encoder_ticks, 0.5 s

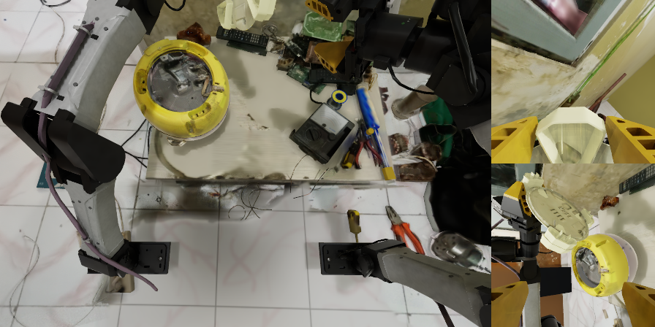R joints 14 84 86 -27 -32 63, 393 -119 370, 61 71 -36, -7 -41 -91, 84. L joints -18 134 137 -2 31 -39, 600 22 401, 65 -76 2, -60 -50 62, 59. Camera 91 -4 644, 27 0 -96, 0 -100 0
2205,3002,3021,1735,1681,2766,84,1841,3571,3609,2023,2406,1599,59

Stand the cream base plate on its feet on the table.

2266,3089,2978,2051,1586,3166,84,1876,3681,3623,2407,2604,1263,19
